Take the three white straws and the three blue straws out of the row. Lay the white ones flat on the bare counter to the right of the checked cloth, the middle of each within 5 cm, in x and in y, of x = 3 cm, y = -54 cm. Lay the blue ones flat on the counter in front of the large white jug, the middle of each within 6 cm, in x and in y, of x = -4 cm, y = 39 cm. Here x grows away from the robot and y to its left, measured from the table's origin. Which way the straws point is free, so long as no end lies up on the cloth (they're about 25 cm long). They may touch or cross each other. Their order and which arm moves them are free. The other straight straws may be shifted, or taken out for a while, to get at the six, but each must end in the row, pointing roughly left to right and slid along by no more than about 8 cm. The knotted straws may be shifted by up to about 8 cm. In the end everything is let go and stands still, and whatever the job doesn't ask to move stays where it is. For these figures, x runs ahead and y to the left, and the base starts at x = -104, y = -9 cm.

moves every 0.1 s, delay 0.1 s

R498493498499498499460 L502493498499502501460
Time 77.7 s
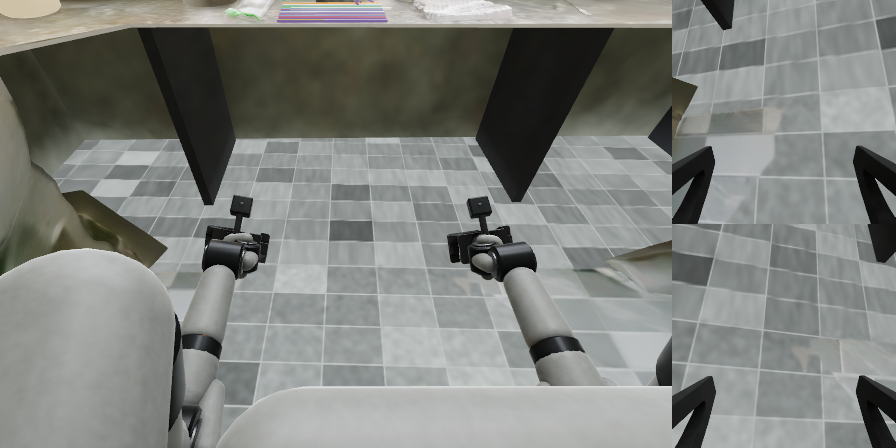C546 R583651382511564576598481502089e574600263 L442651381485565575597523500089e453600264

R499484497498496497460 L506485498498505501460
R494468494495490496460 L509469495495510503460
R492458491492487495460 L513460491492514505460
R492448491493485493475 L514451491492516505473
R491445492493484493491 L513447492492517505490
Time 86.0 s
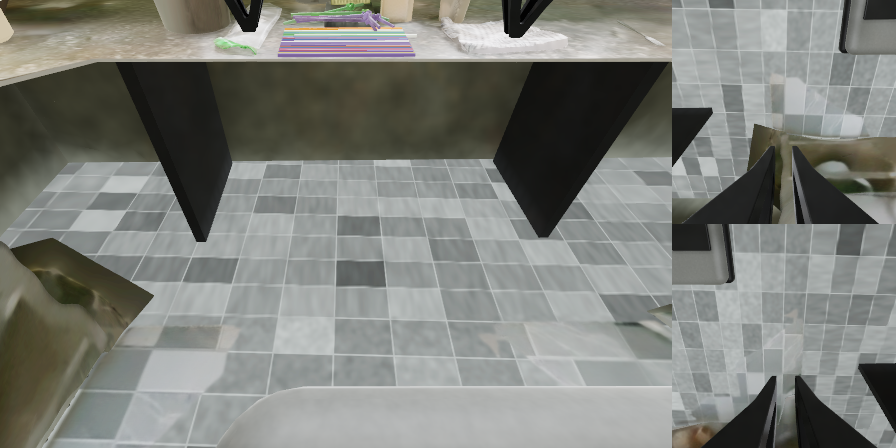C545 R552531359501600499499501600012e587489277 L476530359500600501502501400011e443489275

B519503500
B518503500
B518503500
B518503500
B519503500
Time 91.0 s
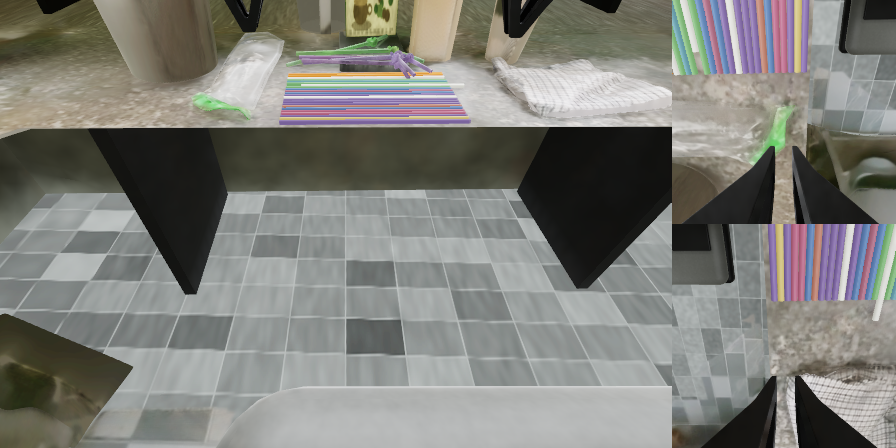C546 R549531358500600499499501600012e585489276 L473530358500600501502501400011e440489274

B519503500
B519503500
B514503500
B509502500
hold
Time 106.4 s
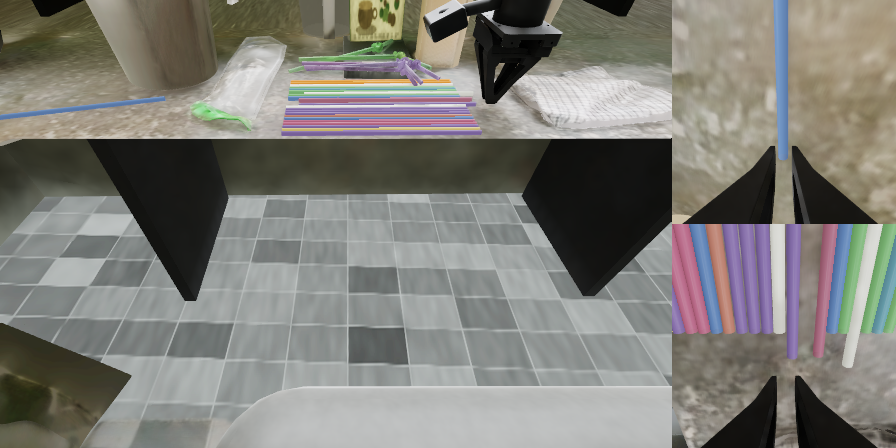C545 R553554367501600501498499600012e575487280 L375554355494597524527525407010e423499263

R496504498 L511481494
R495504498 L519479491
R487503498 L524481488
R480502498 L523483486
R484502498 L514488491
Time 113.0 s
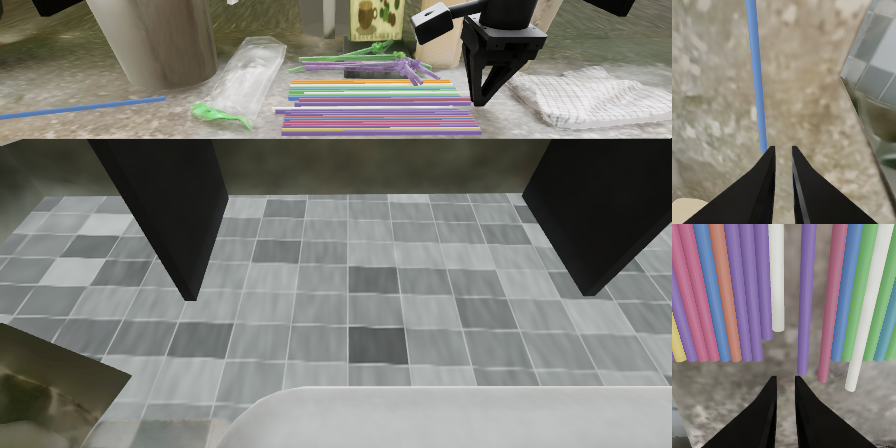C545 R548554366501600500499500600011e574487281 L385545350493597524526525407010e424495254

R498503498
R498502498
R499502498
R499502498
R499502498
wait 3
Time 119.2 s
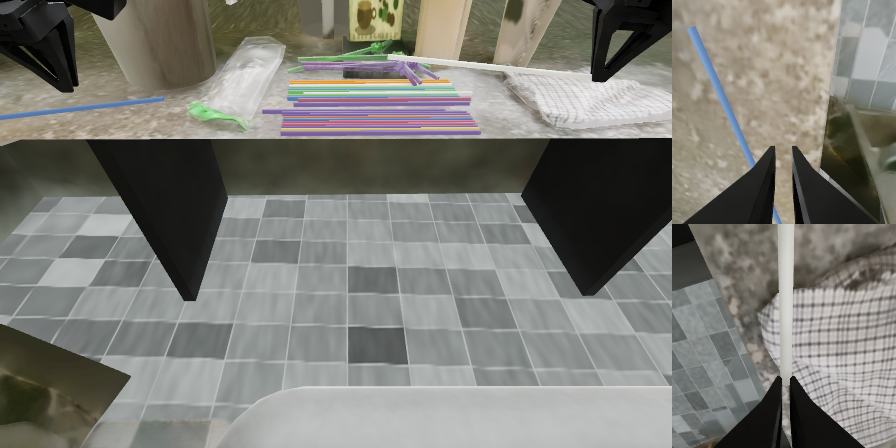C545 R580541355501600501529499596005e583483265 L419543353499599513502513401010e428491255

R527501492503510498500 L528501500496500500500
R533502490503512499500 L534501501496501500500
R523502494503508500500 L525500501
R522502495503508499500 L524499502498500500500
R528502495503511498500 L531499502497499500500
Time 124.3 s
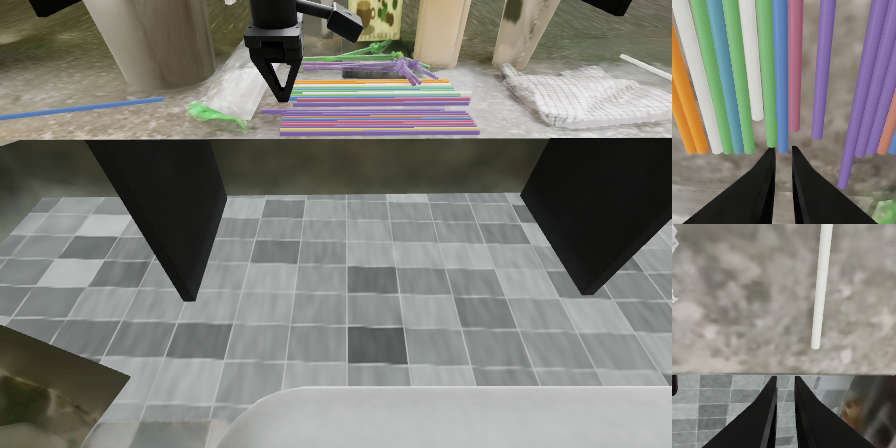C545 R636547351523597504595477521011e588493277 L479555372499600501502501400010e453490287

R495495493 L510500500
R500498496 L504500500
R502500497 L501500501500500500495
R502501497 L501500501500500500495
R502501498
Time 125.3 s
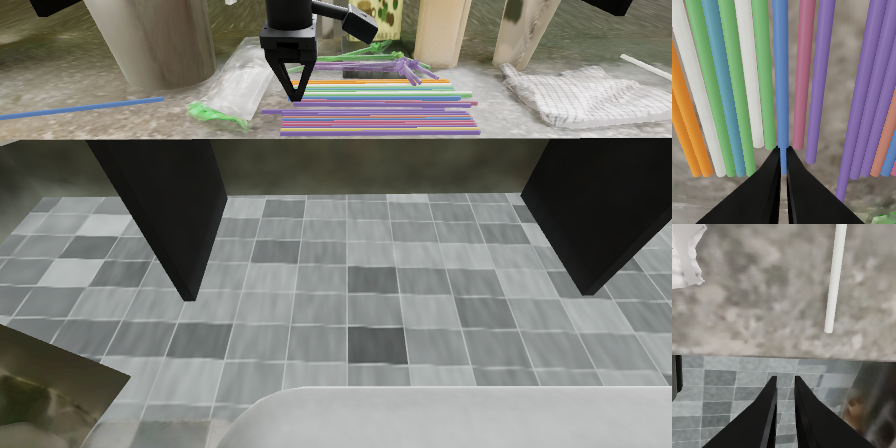C545 R634546349522597504595477520011e588491274 L483555372499600501501501400004e455490288

L498493500
L497490501
L497491500
L497491499
L497490499
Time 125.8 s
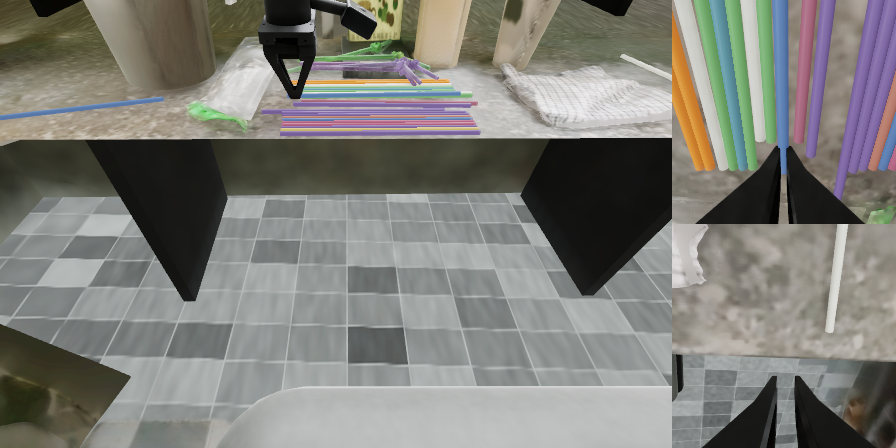C545 R634546349522597504595477520011e588491274 L483554372500600500502500400004e455490287

L496489500
L496489500
L496491500
L497493500e505496497
L497495500e505496497
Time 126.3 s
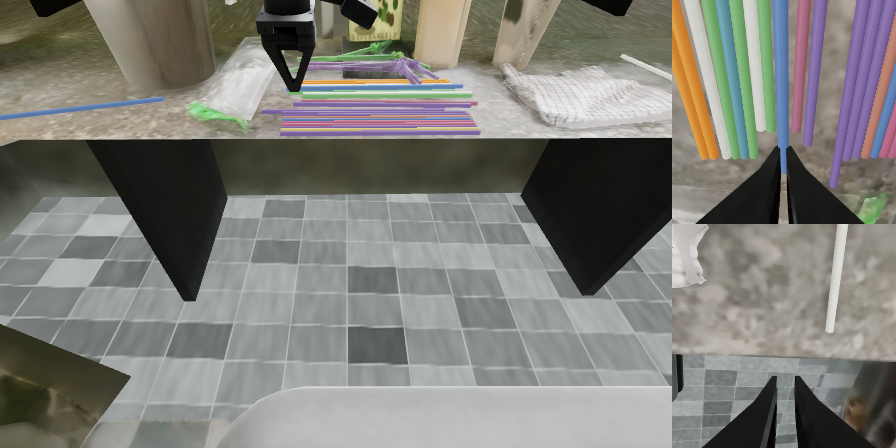C545 R634546349522597504595477520011e588491274 L483551372500600500502500400004e455489287

L498495500
hold
hold
L498498500
hold
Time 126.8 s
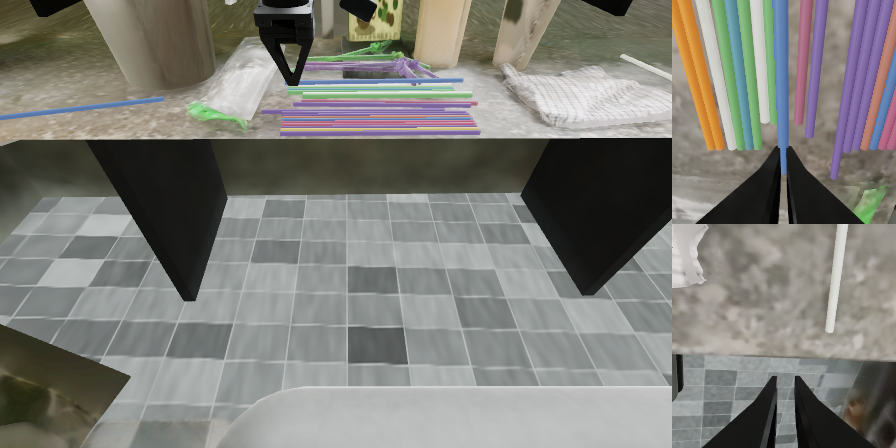C545 R634546349522597504595477520011e588491274 L483550372500600501502501400004e456488286

hold
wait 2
R497500501500498501500 L498500498
R495500501500497501500 L495499496
R490499502500493501500 L490497492500499500500
R485499504499490501500 L486496488
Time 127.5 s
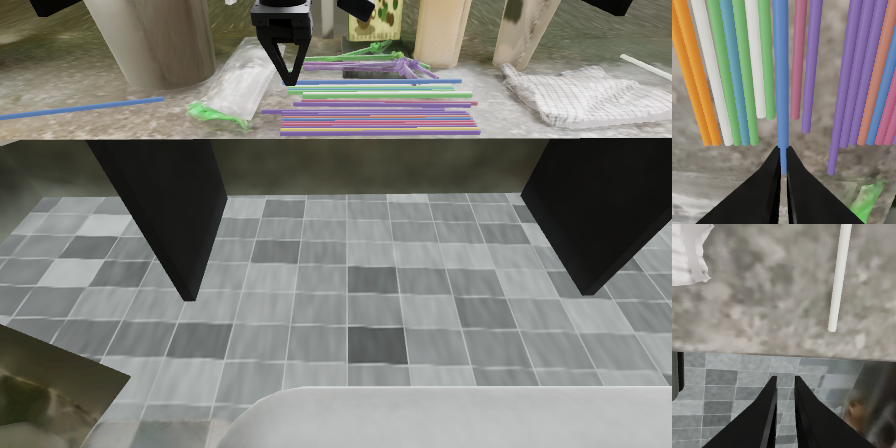C545 R633545349521598504595478522011e588491273 L481549371499600501502501400004e455488284

R479498505499486502500 L480495484500497500500
R476498506499484502500 L477493481500497500500
R476497506499484503500 L473492480501497500500
R477497506499484502500 L471491479501496499500
R485498503500489501500 L479493485
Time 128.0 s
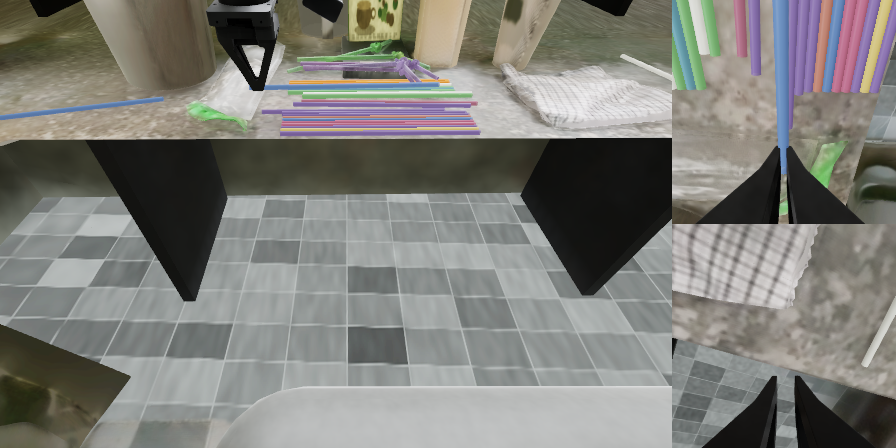C545 R622545352515599507587483546011e588488269 L471547362499600499506500400004e449485276

R484498503500488501500 L478494488501498500500
R481498504499486501500 L473496486500498500500
R483498504499489501500 L477497488
R483498505499488501500 L472496492501497500500
R480498505499485501500 L469498492500497500500
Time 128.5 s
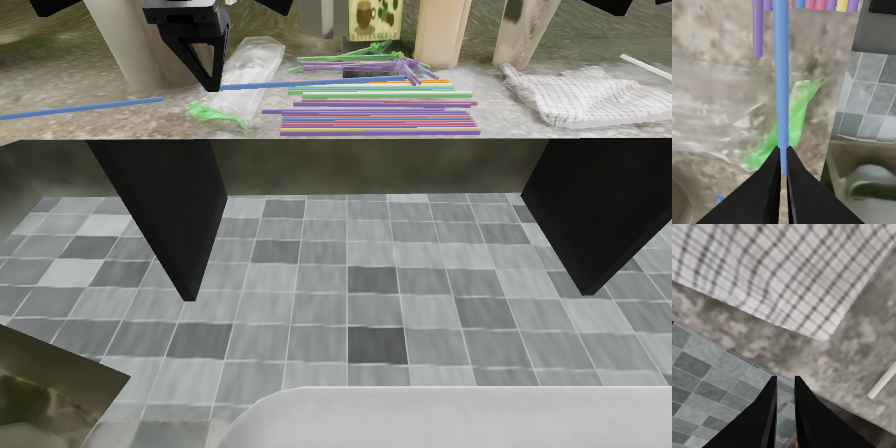C545 R613544353511599509576486563011e588487265 L458544356500600501510501401004e443484267

R482498504499488501500 L474499493
R483497504499489501500 L470500496501497501500
R480497506499486501500 L466499498503497501500
R481498505499488501500 L472500499503498501500
R480497506499488501500 L469499499504497501500
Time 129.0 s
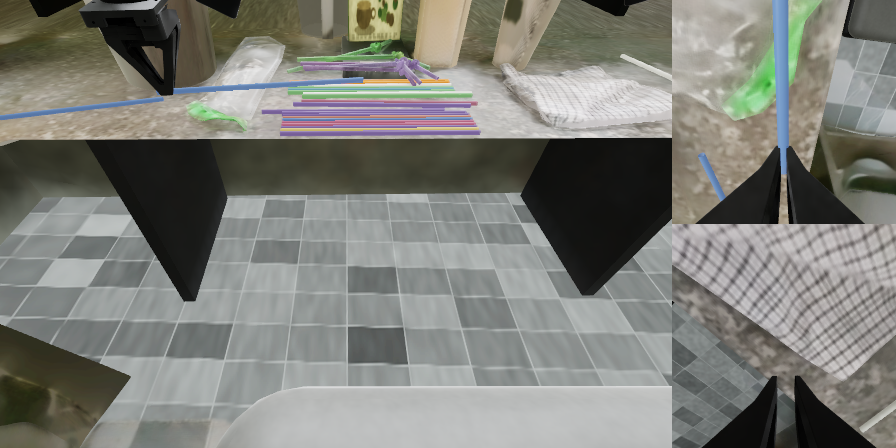C545 R605544355507599508561490579011e588486264 L445544353500600502514502401004e438485262

R476496507499485501500 L466499501505498501500
R479497507499487500500 L472499501503498500500
R478498508499488500500 L468500500503496500500
R472498510498485501500 L466502499503497501500
R474498509498487501500 L472504500503498501500
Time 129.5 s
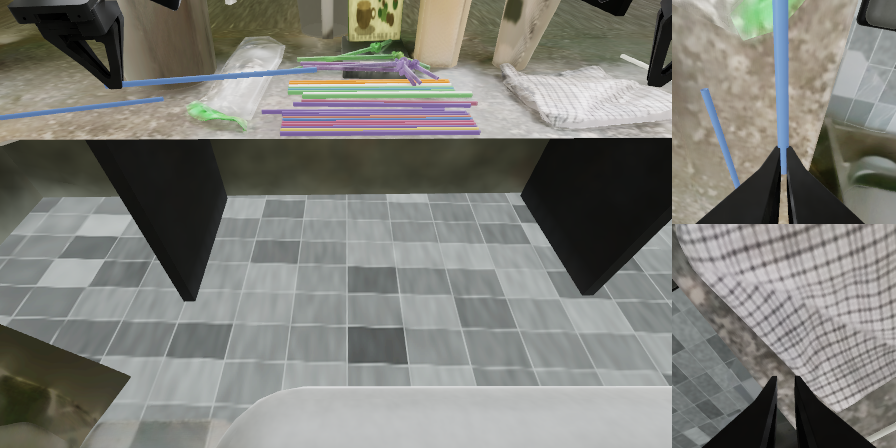C545 R596542357503600507543493590011e587486265 L430542353499600509517509402004e434486258

R474501511498488500500 L469504499503497501500
R470502514497486500500 L466503500503497501500
R471500513497487501500 L470504500502497501500
R472501514498490501500 L472505499502497500500
R471503517497490500500 L472503500503498501500
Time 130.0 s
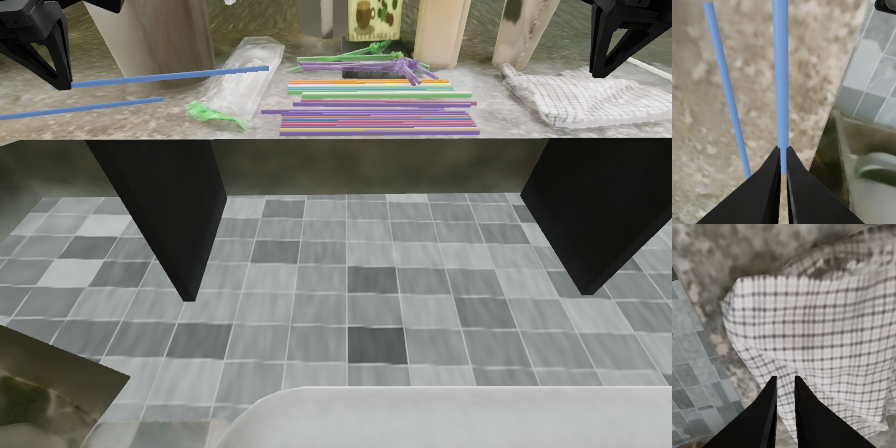C545 R581542363501600502522498598011e584486271 L416543353497599513521514403004e431488256

R467503519497489500500 L469503500503498501500
R476502512498493500500 L480503500
R478503512500494500500 L480504499501498500500
R474503517500493500500 L476503500503498501500
R468503521500491500500 L470503500503497501500
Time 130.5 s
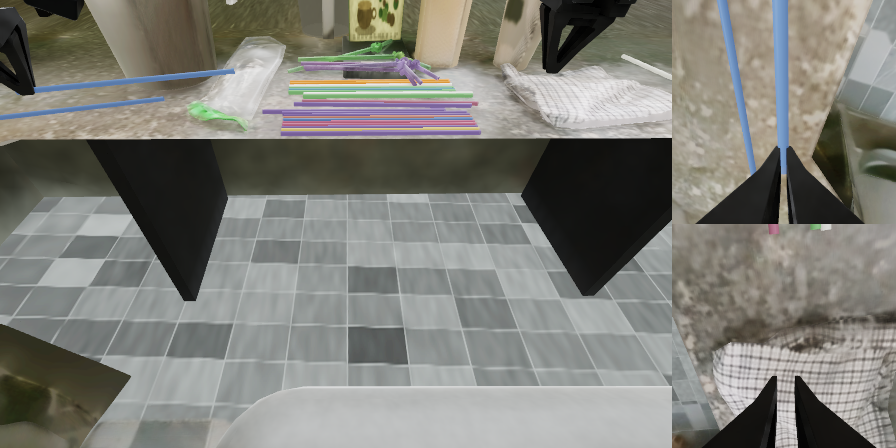C545 R570543369500600499509501600011e579488279 L404544352496599516523517404004e429490255

R475503513500493500500 L481502500
R480511509500495500500 L478504500502499501500
R480516511501496500500 L470505500503499501500
R483515511501496500500 L470505498503498501500
R487510507 L470508497
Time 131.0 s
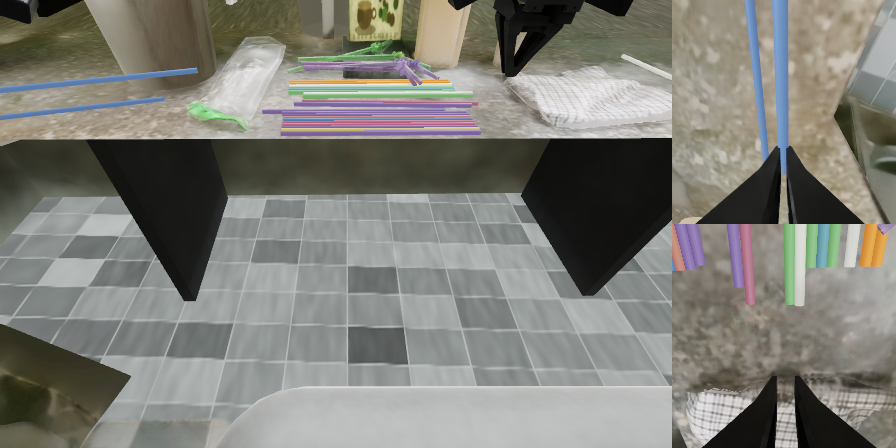C545 R559548375501600498500502600011e574490286 L391544352494598521526522406004e427492257

R495505505 L471508499502500501500
R497503504e494499501 L472509498
R497502503e494498500 L480513499
R498502503 L484513500
R495499503 L487514499
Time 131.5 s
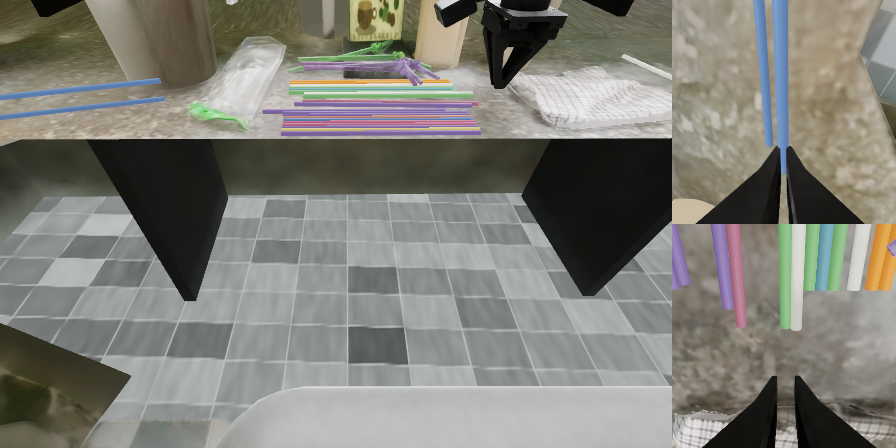C545 R558552375502600497499503600011e572491287 L379548351493597523526524406004e425495259

R495500503 L489511499
R495500503 L490508500
R495500503 L493506500
R496501502 L497507500e495504498
R495501502 L499508501
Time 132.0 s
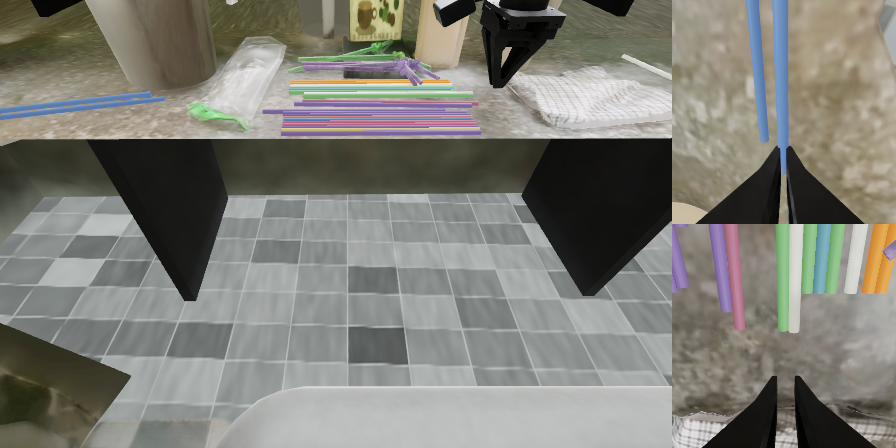C545 R558552376501600498499502600011e572491287 L375551351493597523526524406004e424497261

R497501502 L498512499
R498502501 L497512499
R499501500 L497510498
R500500500e495498499 L498506499
Re495498500 L498504499
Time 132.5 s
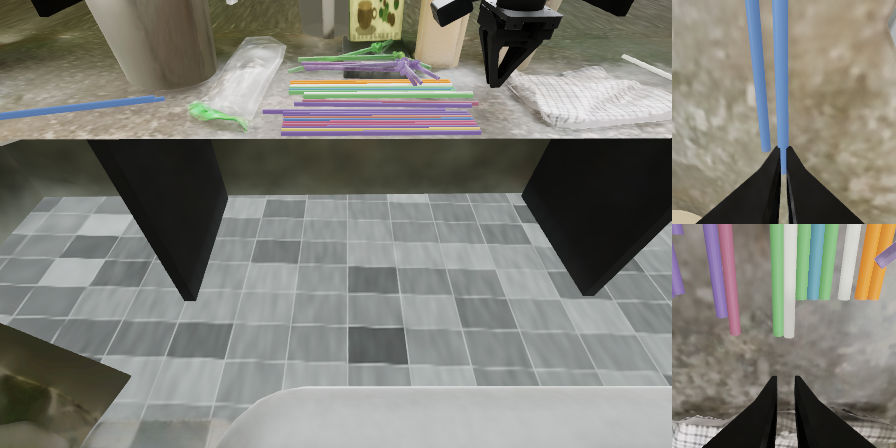C545 R556552376501600499498501600011e572491287 L375553351494597524525525406004e423498261

L498504499
R501499502 L498504499
R500499501 L498504500
L499503499
hold
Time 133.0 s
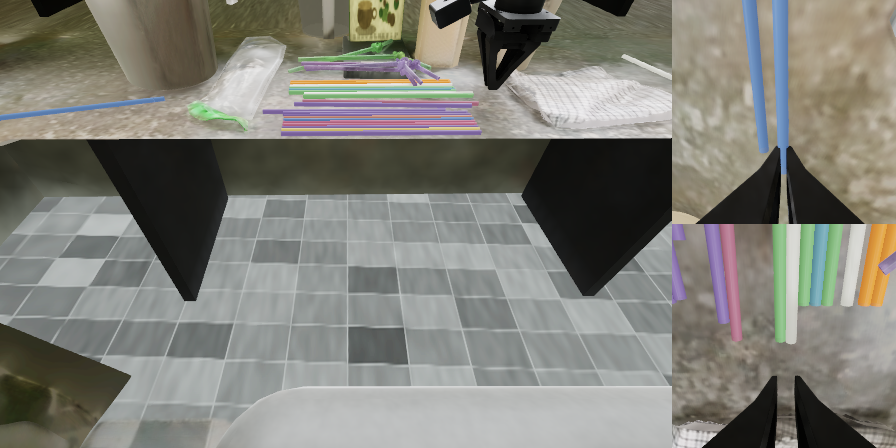C545 R556552376501600499498501600011e571491287 L375554351494597524525525406004e423498261

hold
hold
hold
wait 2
R497506500 L500499500500500500508
R495512501 L500499501500500500508
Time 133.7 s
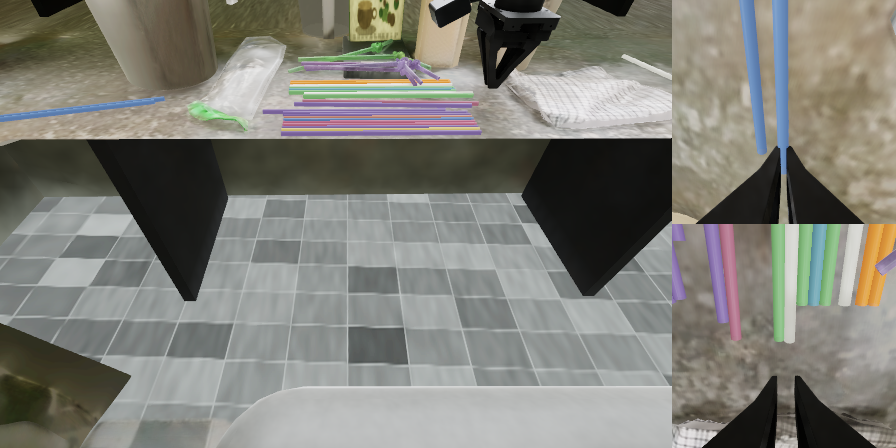C545 R556552376501600499498501600011e571491287 L375554351494597524526524406005e423498261

R493513500 L500498501500500500505
R494511499 L501496501
R495508498 L502490499
R495505498 L503485499
R494503498 L511481495
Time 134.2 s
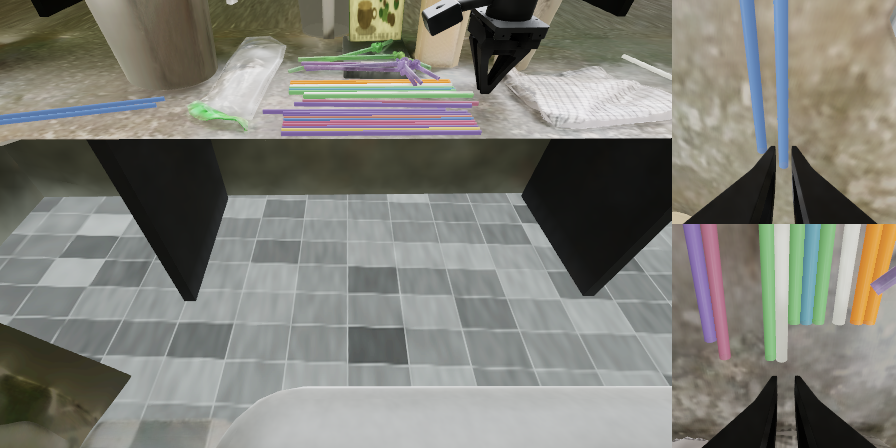C545 R554555377501600501498499600011e570491288 L375554351493597523526524406010e423498260

R494503498 L518481490
R487503498 L524482489
R483502498 L519486489
R482501498 L515489490
R488501498 L509493495
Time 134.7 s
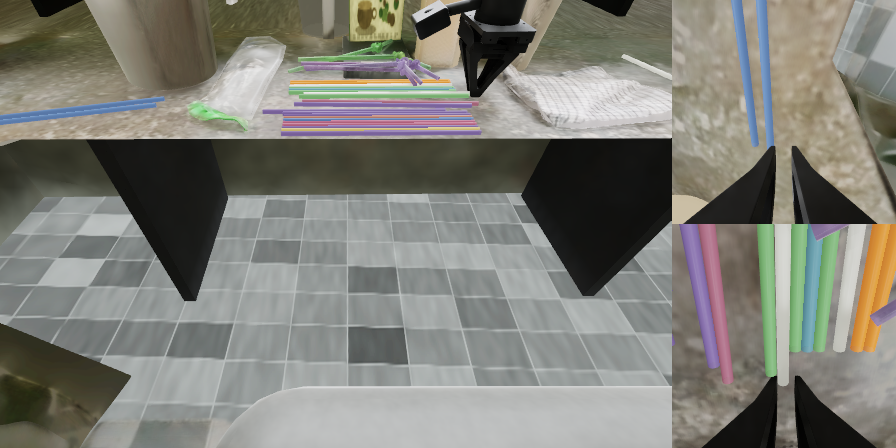C545 R550556377501600500498500600011e569491289 L383546347492597524525525407010e424494252

R491501498 L504497498
R494501498499500501496 L502500498
R494502498 L502500498
R495501499 L502499498
R496501499 L502499499
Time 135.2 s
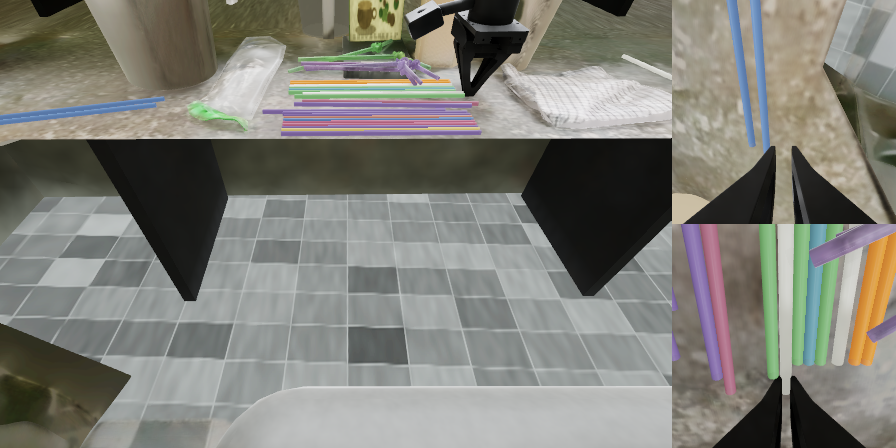C545 R549556377501600500498500600005e568491289 L384545346492597524525525407010e424494250

R497500499
R498500499
R499499499
R499497499
R501493499
R502492499
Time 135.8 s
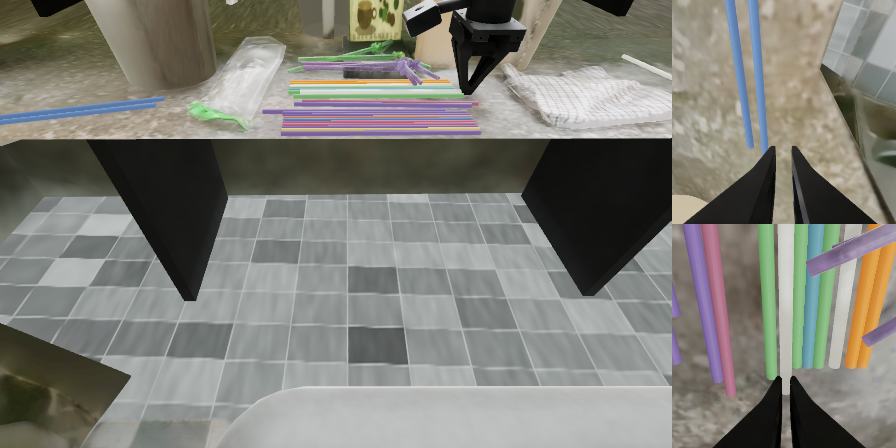C545 R548555377500600500498500600005e567491289 L385545346493597524525525406010e424494250

R502493500
R503493500
R504492500
R505490500
R505489500
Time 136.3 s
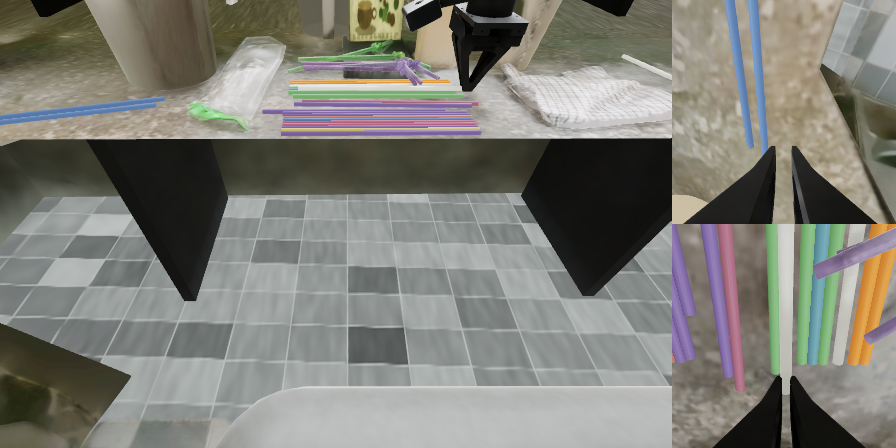C545 R547553376500600498498502600005e567491289 L385545346493597524525525406010e424494250

R504492501
R504495501
R504498501e496498498
R504498500e496498498
R503498500
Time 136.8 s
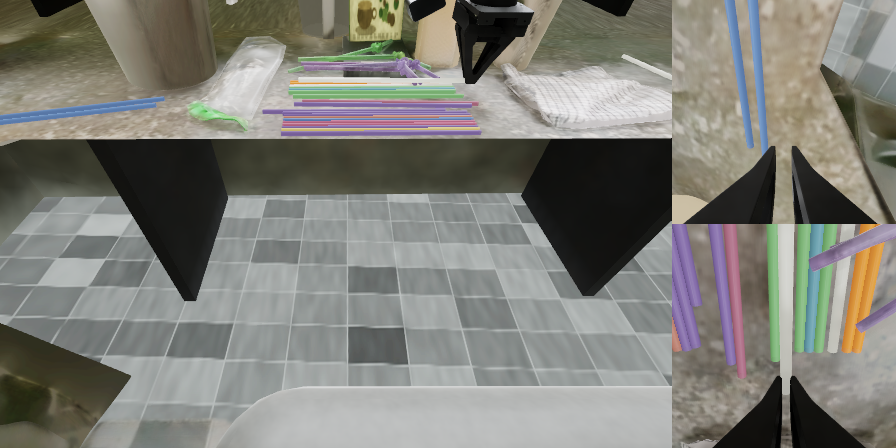C545 R548551376500600499498501600005e567490288 L385545346493597524525525406010e424494250

hold
R502500501
hold
hold
hold
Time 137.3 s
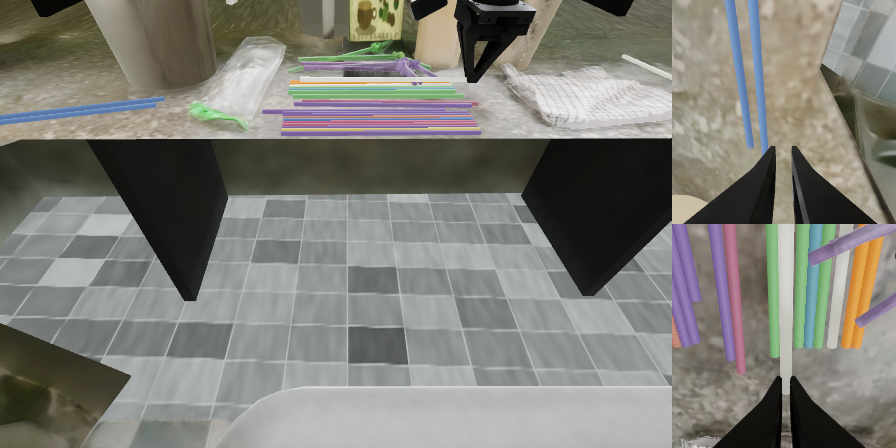C545 R548550377500600499498501600005e566490288 L385545346493597524525525406010e424494250

hold
R505498497 L503499501
R509496494500501500500 L506499502500502500500
R516492487500502500500 L514499505499506499500
R524490482500503500500 L520499508498508499500
R528488480500505500500 L525499509497509500500
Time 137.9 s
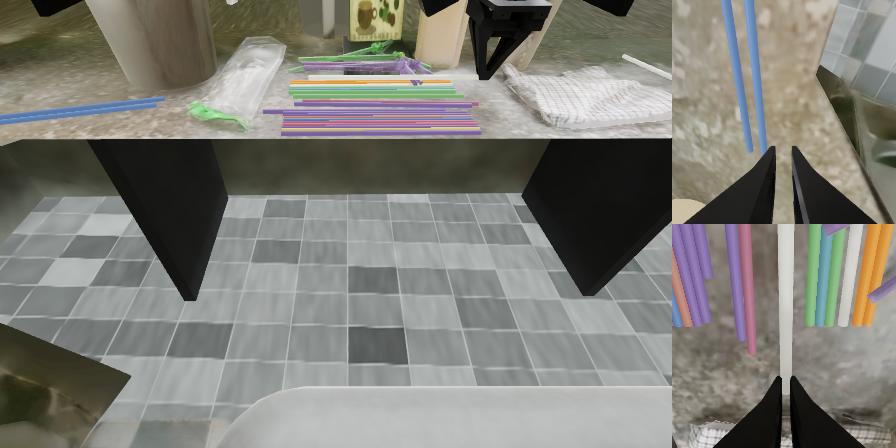C545 R553548374501600499500501600005e568488285 L387545346494597523523523406010e424494250

R530488480500505501500 L530498511497510500500
R528489480500505501500 L529498511497510500500
R530492480500507500500 L530496509498508500500
R530493480500509500500 L533497508497507500500
R531494480500510501500 L534497507497507500500
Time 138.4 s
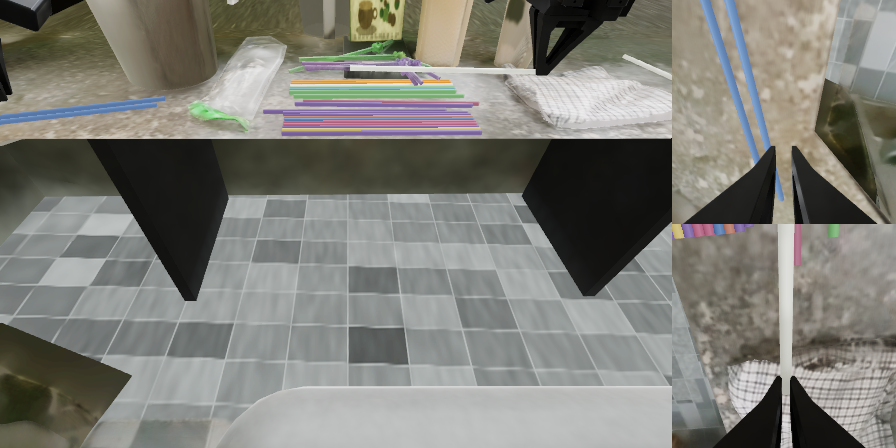C545 R567543365501600500508500600005e576484274 L400544351497598518509518402010e426492253

R521496487500507501500 L521499505498504500500
R521499488501509500500 L523499503498502500500
R526501485502512500500 L531499502497501500500
R527501486503512500500 L535498503497502500500
R531499488504513500500 L535499503497502500500
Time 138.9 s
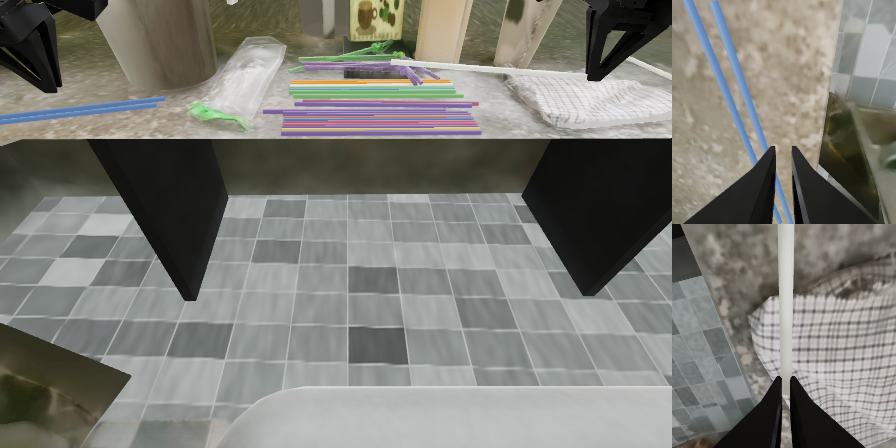C545 R580542357502600501525498597005e580483267 L415543353499599514504514401010e428490255

R529500488503513500500 L535501501496501500500
R526501489503512499500 L533501500496501500500
R526501491503513499500 L534501501496501500500
R526502491503513499500 L535501500496500500500
R525502492503512499500 L534501501497500501500
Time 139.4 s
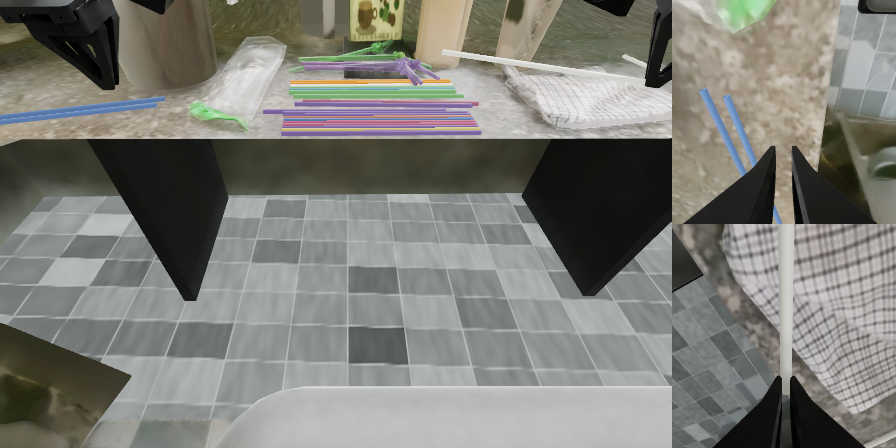C545 R594542352505600506546493589005e584483261 L432543354500600508504508400010e432488258

R525502493502513499500 L534500501497501501500
R525503495502514499500 L535501501496501500500
R524503496502512499500 L533501501496501500500
R526503497503513499500 L534501502
R528505497502514499500 L537500503
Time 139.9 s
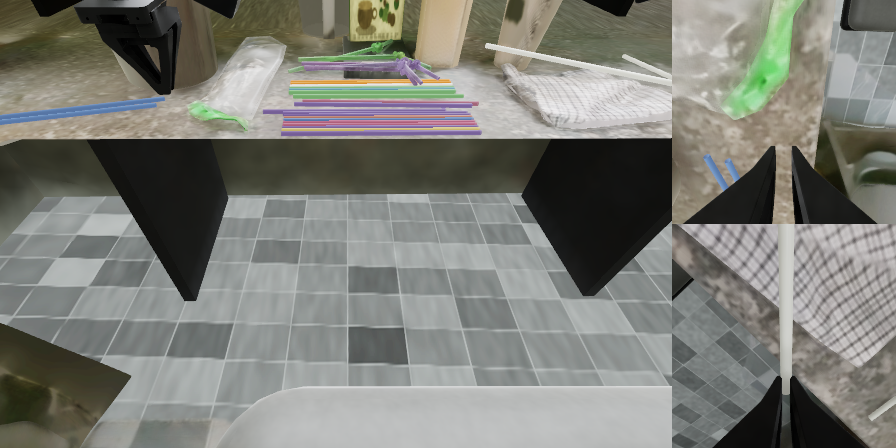C545 R606542350509599509563488577005e585484259 L448544354499600501504501400010e437486263

R526506498501513499500 L535500503499501500500
R525506499502513498500 L535500504
R524506500502514498500 L536501505
R522505501501513499500 L535502504
R526506502501515498500 L530510504
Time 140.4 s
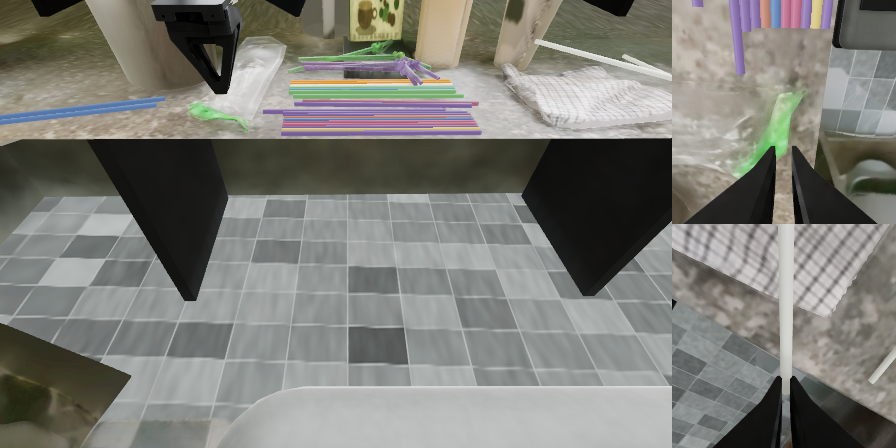C545 R619544349513599509579484560005e586485263 L465544354500600498504498400010e443484268

R528507504502517497500 L526518504
R530507505501518497500 L516517503
R530508504501518498500 L508513502
R517506503500511498500e504509514 L501507502
R513509502500508499500e505509512 L500505502
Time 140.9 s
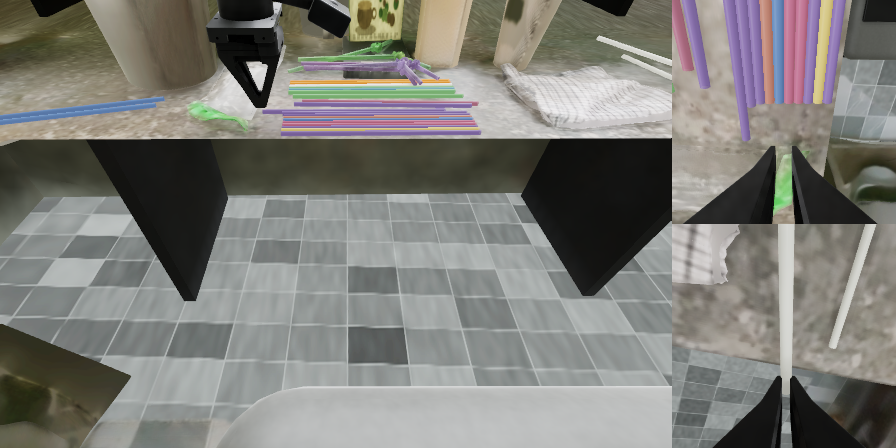C545 R634546351521598507592478534005e586489272 L474549355499600499503499400010e446483271

R515512501500509499500 L501505502
R517512499500511499500 L501505502
R513510501500508499500 L500505501
R505509502500504500500 L500505501
R500510502 L501505501
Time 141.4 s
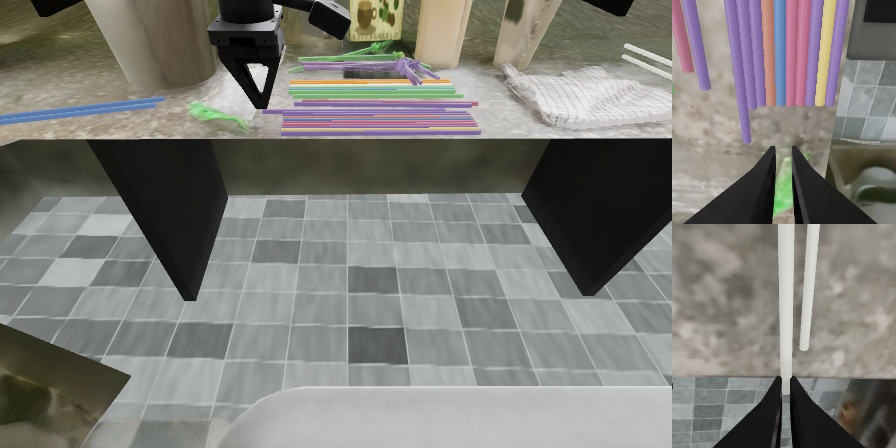C545 R641550351523597505595476521005e587493277 L474549355499600500503500400010e446484272

R499510500 L500504502
R500509500 L500504502
R500508500 L500504502
R500510499 L500504502
R500509499 L501503501
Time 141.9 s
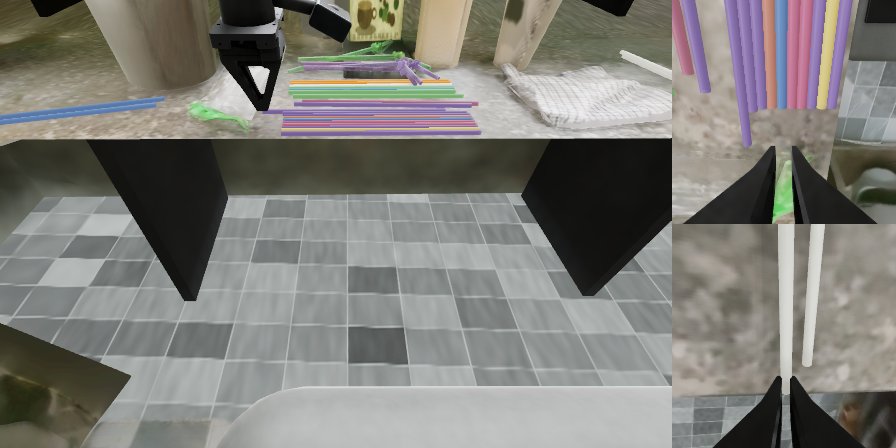C545 R641553352524597505595476521005e588495279 L474550355499600500503500400010e446484272

R500505499
R499502499
R499501499
R499502499
R499502499
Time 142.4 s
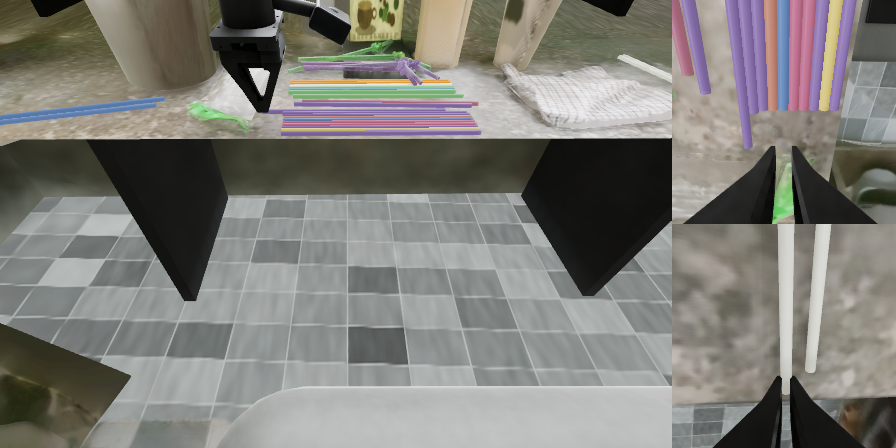C545 R641555352524597505595476520005e588495279 L474551356500600500503500400010e446484272

hold
hold
hold
R500501500500500500508 L502506500
R500500500500500500508 L505511500501498500500
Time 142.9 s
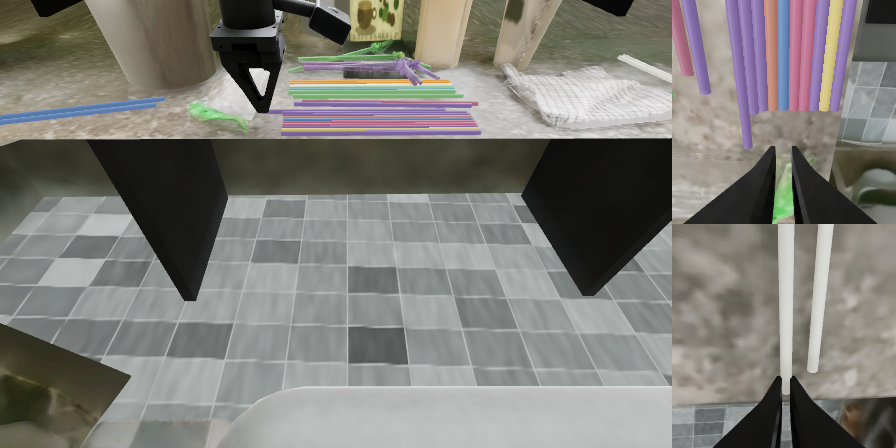C545 R641555352523597505595476520006e588495278 L475551356500600500503500400010e446484272

R500498500500500500505 L506512500
R500496500 L507508500
R498490499 L505505500
R497485499 L504502500
R490480495 L504501500
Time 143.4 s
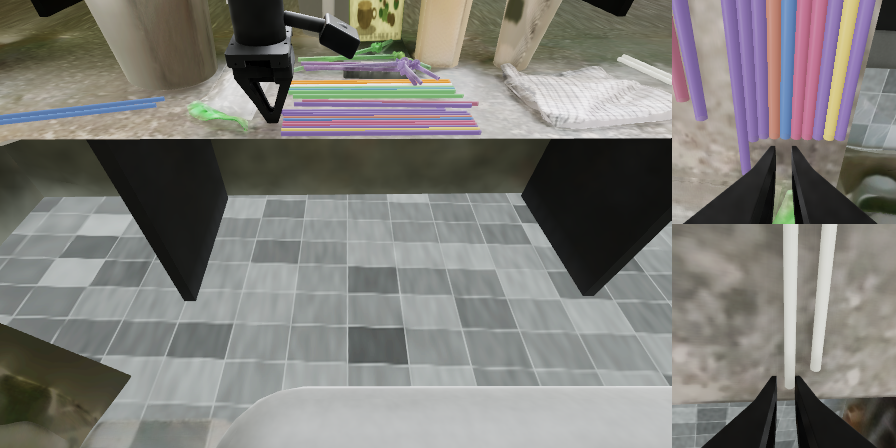C545 R640554351522597505595477520011e588494278 L477555356500600501505501400010e446485274

R482482491499500501500 L505500500
R478484490 L511500500
R480488490500500502500 L516500500
R483491492 L516500501
R495495494 L512499501
